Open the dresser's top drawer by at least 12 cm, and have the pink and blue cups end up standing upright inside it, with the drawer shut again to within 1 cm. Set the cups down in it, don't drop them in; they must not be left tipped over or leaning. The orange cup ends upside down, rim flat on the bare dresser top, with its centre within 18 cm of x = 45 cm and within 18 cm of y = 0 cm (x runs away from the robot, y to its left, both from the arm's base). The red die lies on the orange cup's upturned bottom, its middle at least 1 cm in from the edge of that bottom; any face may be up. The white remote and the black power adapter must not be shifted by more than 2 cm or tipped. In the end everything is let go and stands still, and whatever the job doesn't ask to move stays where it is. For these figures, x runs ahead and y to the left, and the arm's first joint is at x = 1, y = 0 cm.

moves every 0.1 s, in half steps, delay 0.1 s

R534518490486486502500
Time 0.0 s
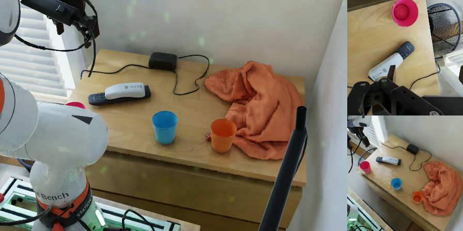C546 R433648465486598513413482546088e431553341

R568536480473474503500
R612556469457458506500
R641566467447448506500
R657572468441442507500
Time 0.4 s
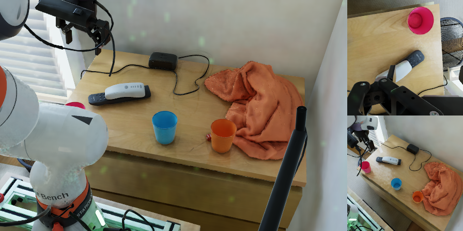C546 R442654460485599499408487536088e434552348

R661576469439440506500
R659576468442440503500
R658574467444438500500
R657572464448438498500
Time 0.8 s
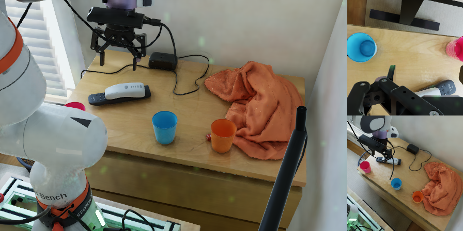C546 R466666452490594468401493511088e441550370

R658568460450440494500
R660566461451440490500
R663566463452440485500
R661564469449442482500
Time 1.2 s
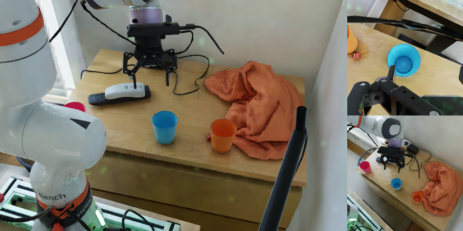C546 R489678445508583445402497481088e448554389

R659566475449442479500
R656568483450444477500
R656570487451446475500
R646568495455450473500
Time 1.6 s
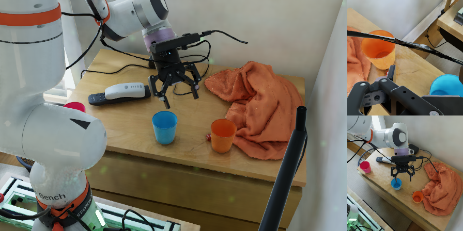C546 R512688439536565433412501453088e454561404

R636564501458454473500
R592542508472468480500
R553524515486482488500
R525504520496492492500
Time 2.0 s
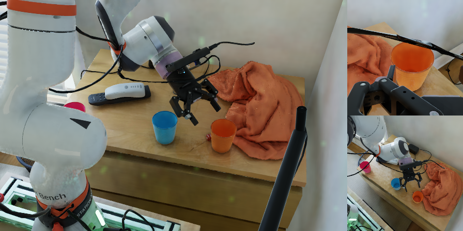C546 R529698436557546432424497435088e458571417

R515492520502496494500
R511488515
R510488510
R508492506
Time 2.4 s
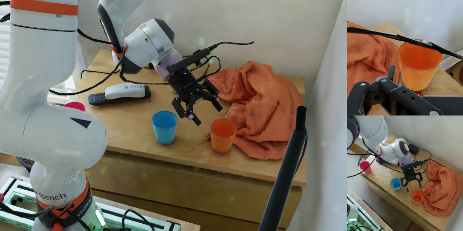C546 R531698438559544433426498433088e458573419

R504494501
hold
hold
hold
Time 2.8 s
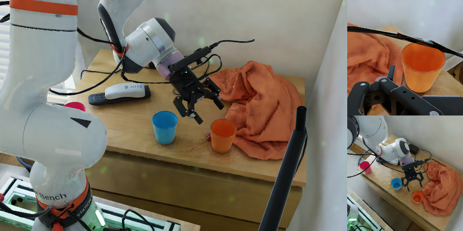C546 R532698438560544433426499433088e458573419

hold
R513510482
R528520464
R540532450
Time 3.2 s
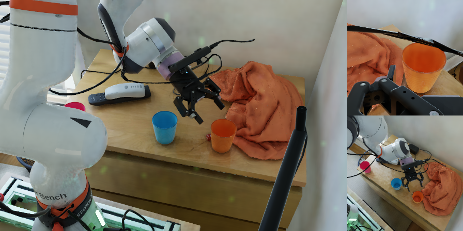C546 R533697438560543433426500433088e458573419

R546544442
R541546446
R535544454
R521532471
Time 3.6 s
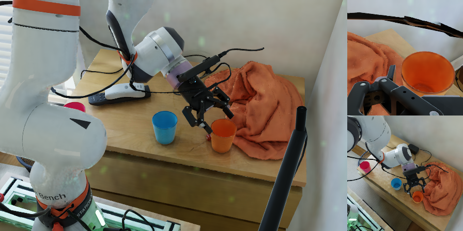C546 R539701430560542433426500433088e461574419

R509524484
R501518496
R498514499
R498516499500500503471
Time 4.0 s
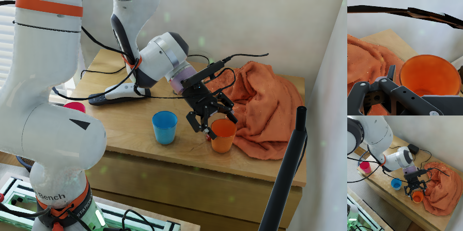C546 R542703428560542432425500433088e462574420

R498516499500500503471
R498516496500500503474
R500514497500502503482
R500514497500502503482
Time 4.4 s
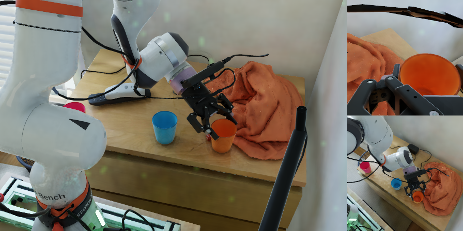C546 R542703428560543433426500433077e462575420

R500514497500502503482
R500486497
R500460497
R498460499
R497462498
R494466498
R492470497
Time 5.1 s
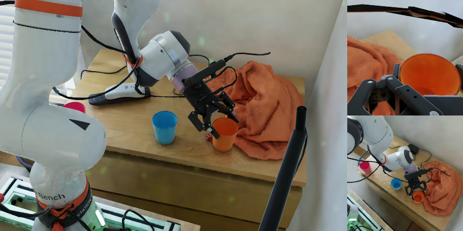C546 R542702428560543433425501434077e462574419

R491474496
R491474496
R492476494
R492480494
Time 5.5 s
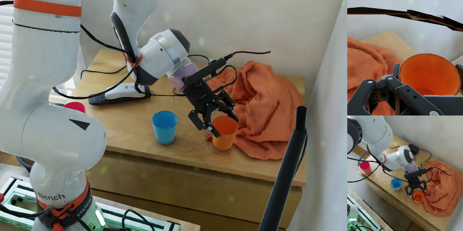C546 R542700428560544433425500433077e462573418

R493488495
R495496497
hold
R500504500
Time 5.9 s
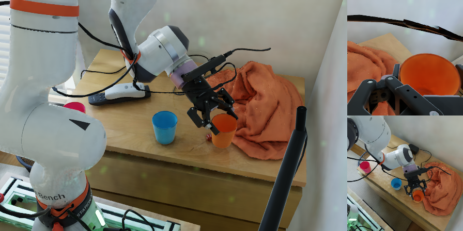C546 R541697428559544432425499434077e461571416

R502504501
R502504501
R502504501
R502504501
R502504501
R502504501
R502504501
R502504501
R503504502
R502502504
R502502504
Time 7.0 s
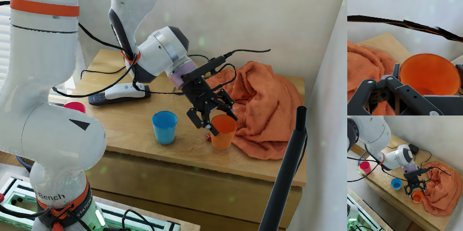C546 R541698427559544432425498434077e461571416

R504500505
R504500505
R502500504
hold
hold
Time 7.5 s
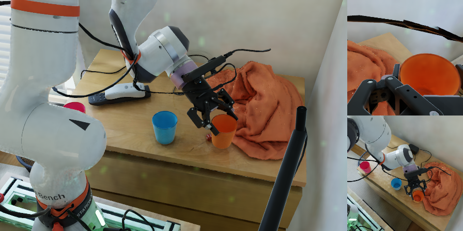C546 R541698428559544432425499434077e462571416

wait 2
R491490513511496512490
R480480528519490525490
R466480545531484543490
R457476551538480554490
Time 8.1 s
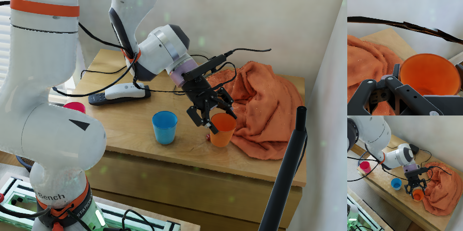C546 R540699431558549435426497433077e461570414

R447478548543478560490
R442482545544476563490
R438492542544476563490
R437500544544474563490
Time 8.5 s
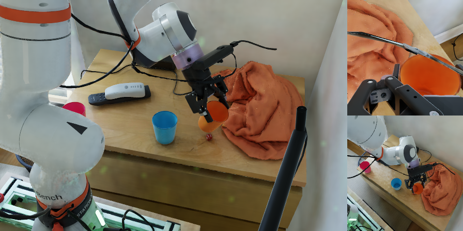C546 R535697440544576451434491426077e461562403

R438510547545474561490
R438514550545474558490
R441522549545474558490
R443526550544474555490
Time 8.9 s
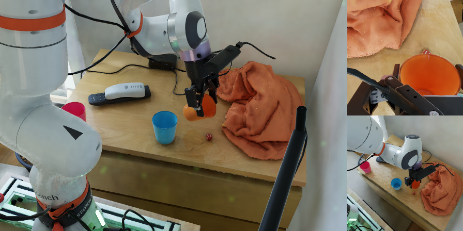C546 R527700448519595473445488417077e462559396

R446532552544474555490
R450542553545474554490
R458552553543476550490
R466560555542478549490
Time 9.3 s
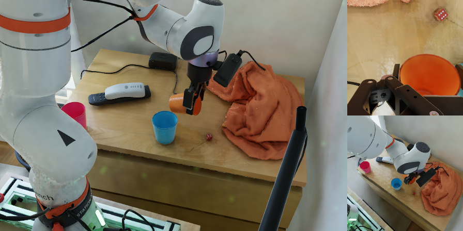C546 R517704456489599496457491410077e466560395

R482562543531482536490
R491560530520486524490
R499552519511490512490
R499544512505494506490
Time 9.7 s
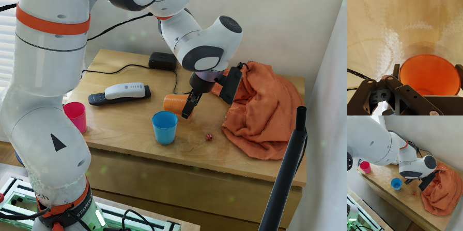C546 R514713462471595509465498406077e475565398

R501526508503496502490
R505514503
R509504501
R508502499
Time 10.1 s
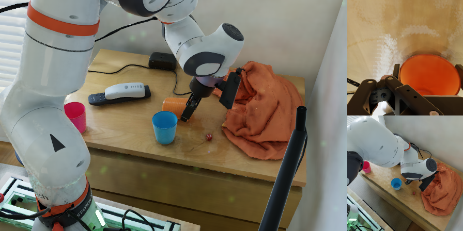C546 R513717463468594509466498406077e478568400

R507502497
R507504497
R505504496
R504504498
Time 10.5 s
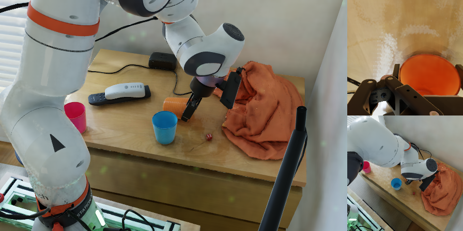C546 R513717463468594510466498406077e478568400

R503502500
hold
hold
hold
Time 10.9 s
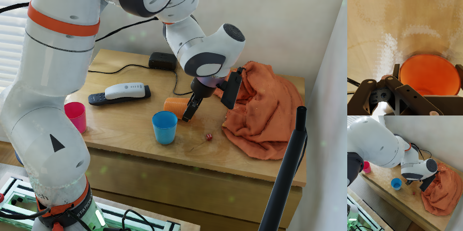C546 R514717463468594510467499406077e479568400

hold
R500500497500500500514
R498498496500500500511
R498498496500500500511
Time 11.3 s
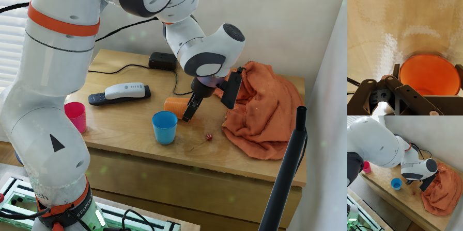C546 R514717463469594510467499406080e479568400

R498498496500500500505
R506470495
R513442492
R524410483497510500500
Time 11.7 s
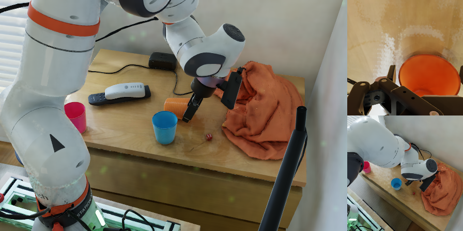C546 R514717463469594511467500406088e478568399

R528384474493518503500
R528398454480552503490
R524424438469582505490
R514458424463602511484
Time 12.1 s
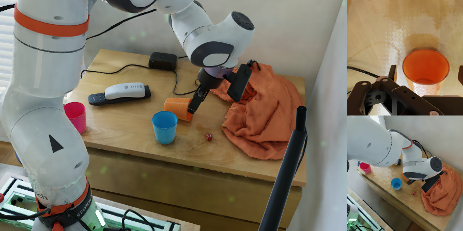C546 R520705461470595513453498412082e474563395

R503482416459610513493
R495494413462614515487
R492496414464616516494
R491494413470618518488
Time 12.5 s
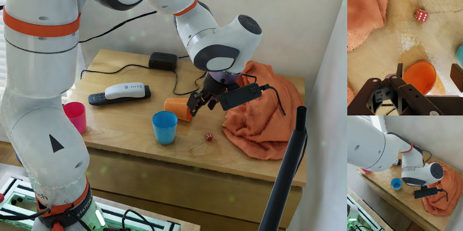C546 R523704450471595512416481450066e472560391

R493494412473620518494
R493496409478620517488
R490498407482620519493
R487500403486620520489
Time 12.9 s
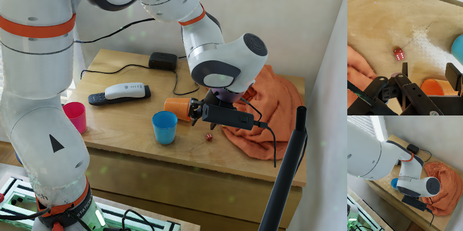C546 R523706437471594518405469508054e470559388

R487502400491618520495
R493508402493618520491
R499514404495616521495
R513524409499616522484
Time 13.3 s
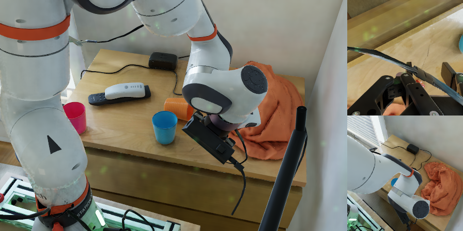C546 R523710423476592531430462560044e470557383

R522532413499614522488
R539546417502612521489
R551562421504612522500
R562574429506604519500
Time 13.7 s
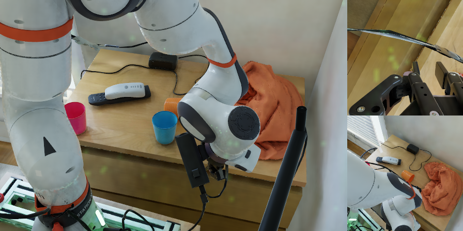C546 R526715409489590543477456587029e474558381

R572580436506596519500
R562560460505564513500
R547538482504536508500
R532516500502516504500
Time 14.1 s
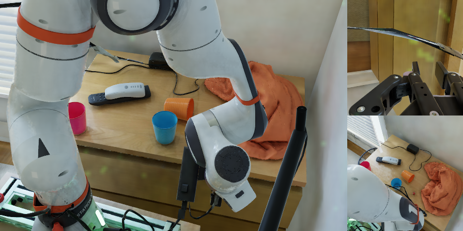C546 R532725399502588547520453586029e483564381

R524502512503508502500
R520494514503506502500
R518492513
R512494511
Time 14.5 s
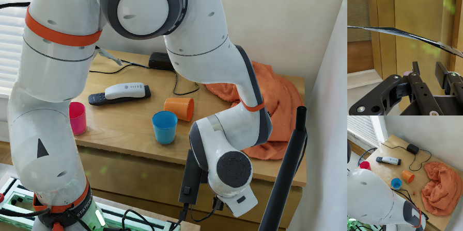C546 R535727399504588547523453585029e486566381

R506496509
R499498504
hold
R497500498
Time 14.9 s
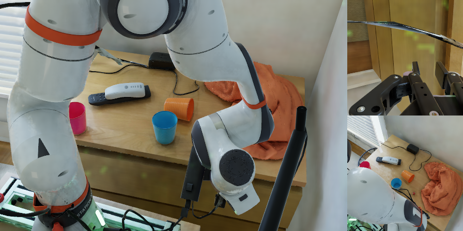C546 R536726400504588548525453584029e486566382

R497502498
R497502498
R497502498
hold
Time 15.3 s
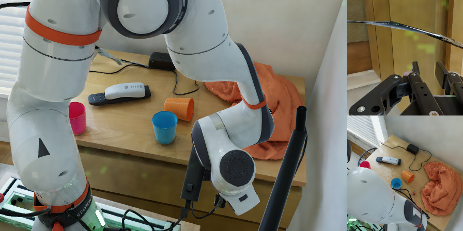C546 R536727400504588548526453584029e486566382

hold
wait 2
R505520521
R508542540
R513544548
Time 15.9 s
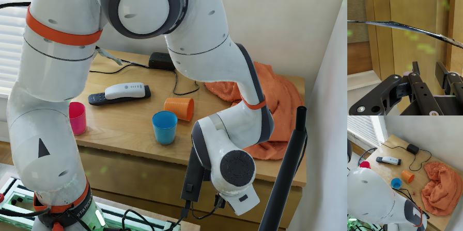C546 R536727401503588548525453584029e487567382

R515542552
R514534539
R515522528
R514518515
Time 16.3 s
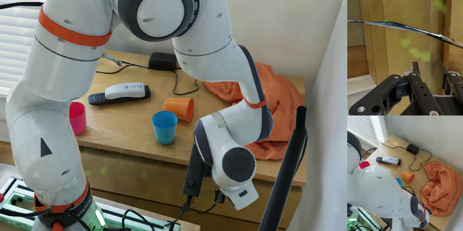C546 R536732407501587549525452584029e490571386

R511518508499502494500
R511518505499502494500
R509520504497500493500
R508516503497498493500
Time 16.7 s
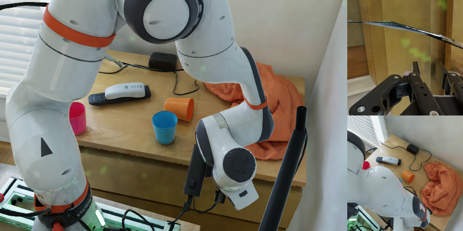C546 R537734408502587549527453584029e492572387

R506514502497498493500
R506514502497500493500
R506514502
R506514502
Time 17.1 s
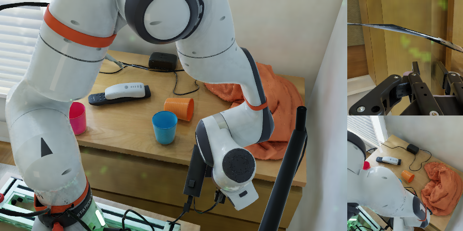C546 R537734408502587549526452584029e492572387

R506514502
R506514502
R506514502
R506514502
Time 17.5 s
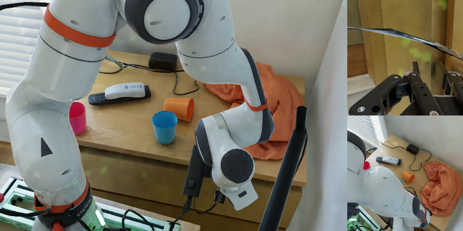C546 R537734408503587549526452584029e492572387

R506514502
R506514502
R506514502
R506514502
R496518485
R486522471
R478532455
R469540439
R464542423494498501500
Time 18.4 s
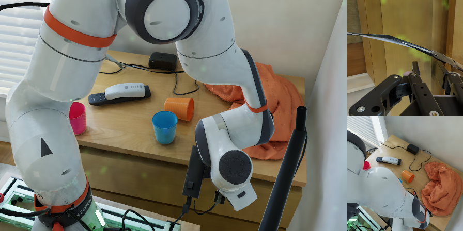C546 R537734408505586550525450583030e492572387

R458544410490498503500
R455542400484498506500
R453538393475498507500
R453536389471498509500
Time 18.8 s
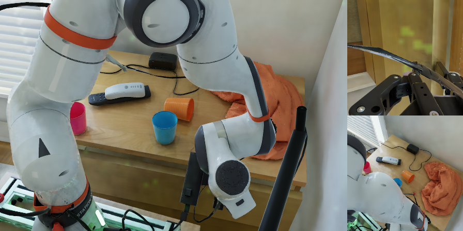C546 R536734404505586551524449582030e493572385

R452536388469496510500
R452534388466498510500
R451532389465498512500
R451530389462498512500
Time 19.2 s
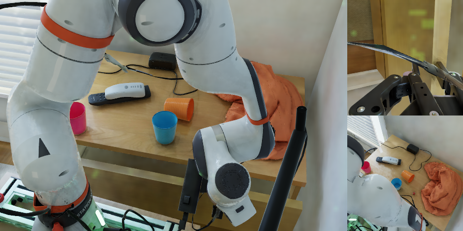C546 R534734395504589546523455586030e491571384

R449528391459498513500
R450526394459500513500
R450526397459500513500
R452524398459498513500
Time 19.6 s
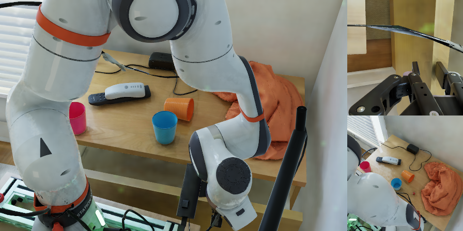C546 R532734386501594535524466591030e490569384

R451522399461498514500
R453524411466500513500
R456524420470500511500
R460524438479500509500
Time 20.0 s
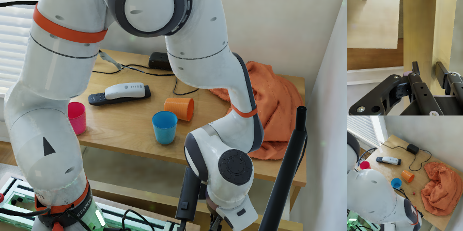C546 R530733378498597523524478595030e488569385

R464524450481500509500
R473520469485500507500
R481516482487500508500
R490510493487500508500
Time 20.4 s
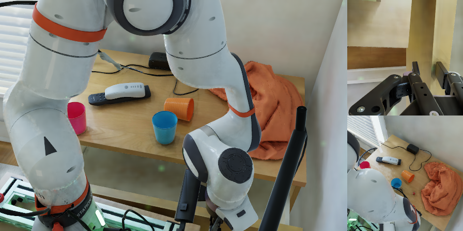C546 R530733375497598520524482595030e488568386

R499504504488500506500
R501482508492500504500
R505462511493500503500
R505462506
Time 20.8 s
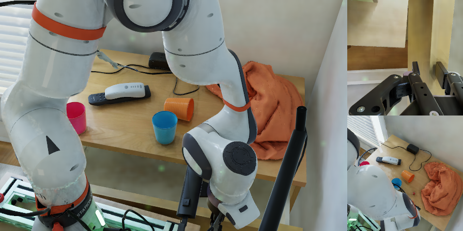C546 R530733376494599516524486596029e487568388

R504464505
R497472505
R490478500
R487482501
